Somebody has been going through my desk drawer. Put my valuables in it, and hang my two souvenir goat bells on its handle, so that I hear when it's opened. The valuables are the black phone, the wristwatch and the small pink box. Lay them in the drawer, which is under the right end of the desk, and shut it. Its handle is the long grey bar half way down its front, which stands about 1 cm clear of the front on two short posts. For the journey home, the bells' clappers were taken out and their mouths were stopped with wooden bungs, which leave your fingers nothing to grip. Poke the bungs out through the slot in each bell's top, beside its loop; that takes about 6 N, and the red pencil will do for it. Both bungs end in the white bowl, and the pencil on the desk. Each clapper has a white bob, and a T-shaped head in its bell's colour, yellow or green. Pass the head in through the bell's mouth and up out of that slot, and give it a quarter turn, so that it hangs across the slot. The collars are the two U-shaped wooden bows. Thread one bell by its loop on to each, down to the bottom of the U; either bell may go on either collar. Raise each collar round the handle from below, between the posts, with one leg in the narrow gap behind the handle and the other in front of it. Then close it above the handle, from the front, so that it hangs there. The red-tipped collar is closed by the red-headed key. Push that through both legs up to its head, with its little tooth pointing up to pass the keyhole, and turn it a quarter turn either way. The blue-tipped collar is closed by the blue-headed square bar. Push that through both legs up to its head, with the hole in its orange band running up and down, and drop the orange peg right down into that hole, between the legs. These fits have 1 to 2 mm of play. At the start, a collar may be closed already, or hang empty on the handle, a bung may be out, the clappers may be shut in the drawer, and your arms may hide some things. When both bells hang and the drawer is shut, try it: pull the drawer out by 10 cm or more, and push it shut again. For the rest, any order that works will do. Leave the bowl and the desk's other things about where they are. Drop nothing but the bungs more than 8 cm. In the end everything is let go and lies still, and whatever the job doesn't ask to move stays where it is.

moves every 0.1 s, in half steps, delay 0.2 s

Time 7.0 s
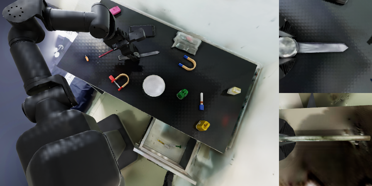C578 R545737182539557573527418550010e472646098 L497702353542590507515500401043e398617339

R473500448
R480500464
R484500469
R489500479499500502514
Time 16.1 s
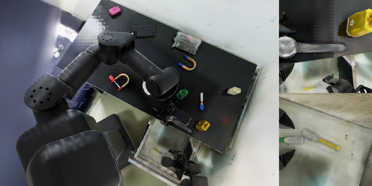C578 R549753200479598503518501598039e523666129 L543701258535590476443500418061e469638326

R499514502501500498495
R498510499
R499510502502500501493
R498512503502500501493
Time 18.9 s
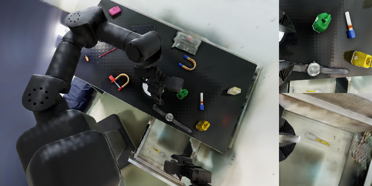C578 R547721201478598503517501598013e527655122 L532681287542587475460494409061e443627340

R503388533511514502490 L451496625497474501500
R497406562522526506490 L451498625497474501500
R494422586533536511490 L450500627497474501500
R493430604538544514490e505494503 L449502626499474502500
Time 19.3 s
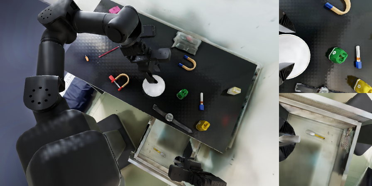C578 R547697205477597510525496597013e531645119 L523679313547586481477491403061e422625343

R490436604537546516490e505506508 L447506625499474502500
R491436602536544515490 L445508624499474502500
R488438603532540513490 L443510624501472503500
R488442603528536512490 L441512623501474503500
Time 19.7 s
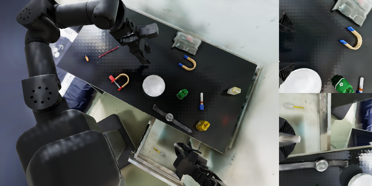C578 R546682227476587544556476579013e532646122 L512679340550586489495490401061e407621341

R490446604515524509490 L436514620500474504500
R490454600503516507490 L434514619500472504500
R495474596480496497490 L432516618501474506500
R498498591459478494490 L428516618501474506500
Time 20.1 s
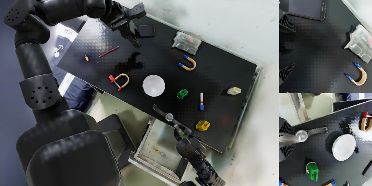C578 R544672248481577561576472559013e537654137 L501680365550587499513491401061e399619339

R503532586455468489490 L426516614501474506505
R500560580457462486490 L424516616501472506505
R495588570460460485490 L424516613501472506500
R494600564464460483490e499456617 L423518610501472506500
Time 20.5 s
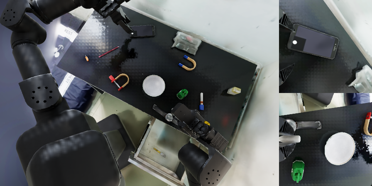C578 R542674266477591535562486577013e550644166 L486682390546588509532493405063e397619338

R497592540476472490490e495470577 L422520607500472507500
R506574520486486492490 L421522609502472508500
R507556507493496496490 L422524607503470507500
R501540503 L424528606503470507500
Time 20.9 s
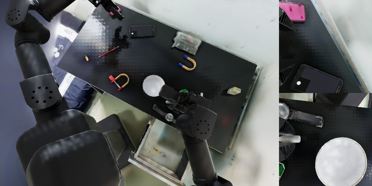C578 R541692278480598510541499591013e551638186 L471685413540590519550497413066e401620339

R503528499 L453518561500482504500e539526510
R501522498e504492498 L486508515497494501500e513520501
R501512498e504488498 L502506497
R507502497 L497504498
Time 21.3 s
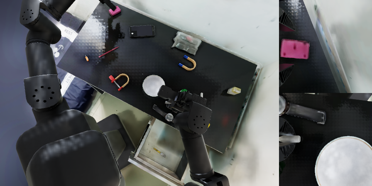C578 R540700278481598508540500592013e550640188 L459689430533591527563500422066e409623342

R504500500 L497502498
R504500500 L497502498
hold
R503500499500500500514
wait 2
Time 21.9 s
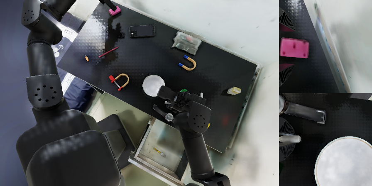C578 R541701278481598508540500592014e550638188 L459689430533591526563500422066e409624342

R503500499500500500495
R503500499500500500492
R500500500500500500493
hold
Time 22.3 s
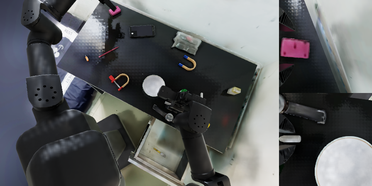C578 R541701278481598508539500592022e550638188 L459689430533591526563500422066e409624342

hold
hold
hold
R500500500500500500515
R500500500500500500515
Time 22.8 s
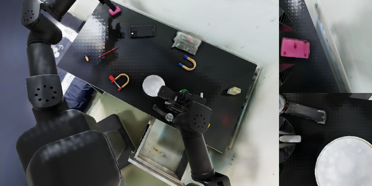C578 R541701278481598508539500592017e550638188 L459689430533591526563499422066e409624342

R500500500500500500512
R500500500500500500505
hold
hold
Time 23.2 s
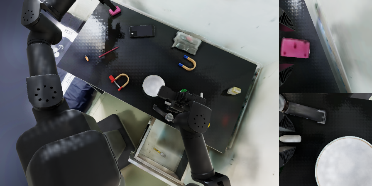C578 R541701278481598508539500592031e550638188 L459689430533591526563499422066e409624342

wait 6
R504466498
R507432497
R510434473503508502511
R506454448506516506511
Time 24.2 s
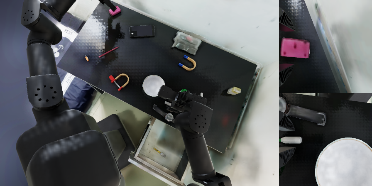C578 R541697278481598507539501592031e551637186 L459689430533591526563499422066e409624342

R502484409505524510528e515496395
R495502386509530512523e507508366
R497506425505518508516
R492502479501504503506
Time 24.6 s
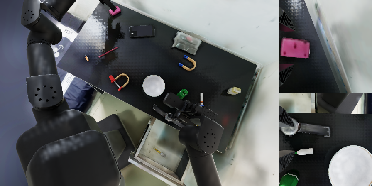C578 R542690264477596514552500585050e554634174 L459689430533591526563499422066e409624342

R496498502
hold
hold
hold
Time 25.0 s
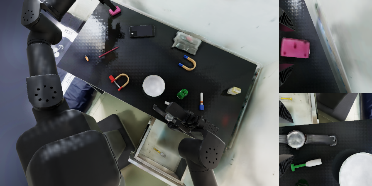C578 R542690258476596516557500582061e553635165 L459689430533591526563499422066e409624342

R496518502 L506518501502506501500
R494534506 L512534503502514501500
R494528501 L506530501500510500500
R496524502500502500500 L503526502500506500500
R498524503 L505524503500508500500
R494526501 L505526503499508502500
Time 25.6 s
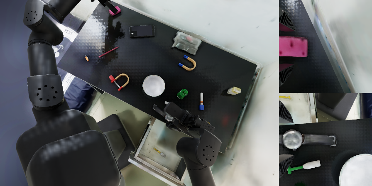C578 R541695259476596517557500582061e553637165 L461694430535590524558500418066e410626342

R499522502 L502522504
R499518502 L502516504
R500516500 L502514501
R500512500 L502514501
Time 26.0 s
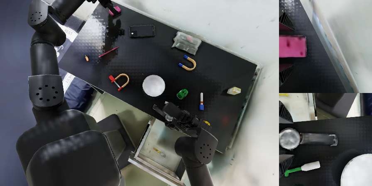C578 R540699259476596517557500582061e552639166 L462698431536591523554500416066e412627342

R500512500500502500495 L502514501500502500491
R499512502500502500495 L502514501500502500491
R497514501 L502512501500500500493
R500508500498500499485 L502508501500500500485
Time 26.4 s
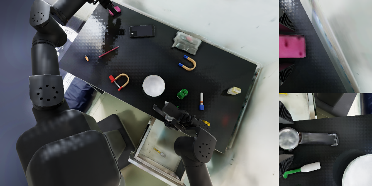C578 R540701260476596517558500582059e552640166 L462700431536590523554500416062e413628342

R501504498498500499486 L502504501500500500486
R501502498500500500489 L500502500500500500490
hold
hold
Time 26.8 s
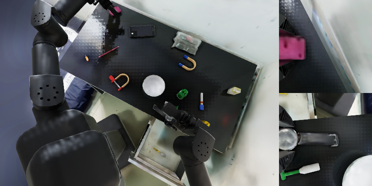C578 R540702260476596517558500582046e552641166 L462701431536590523554499416047e413629342

hold
hold
hold
R502500501500500500460 L500500500500500500460
R502500501500500500460 L500500500500500500460
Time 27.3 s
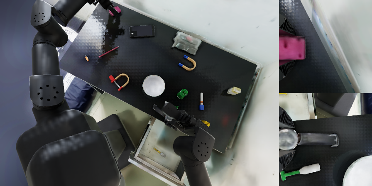C578 R540703260476596517558500582044e552641166 L462701431536590523554499416047e413629342

R500500500500500500460 L500500500500500500460
R500500500500500500460 L500500500500500500460
R500500500500500500460 L500500500500500500460
hold
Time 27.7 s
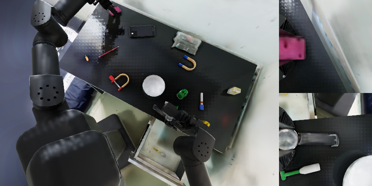C578 R540703260476596517558500582043e552641166 L462701431536590523554499416046e413628342

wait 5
R500472500 L500472500
R500444500 L500444500
R503440480504502498490 L511430481501506498490
R502456459505504496490 L521438459499510494490
R499486417506504494490 L534450422496518491490
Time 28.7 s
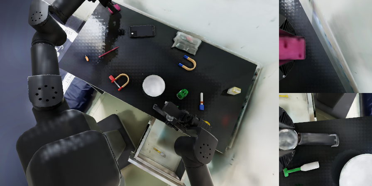C578 R540696259476596517558500581043e552639164 L462695430536591522554499416046e411626342

R495506389509506494490 L539460395496524488490
R492520375509506494490 L540466381495528490490
R491520382509506494490 L540468381495528490490
R492542418505504496490 L543470381496528488490
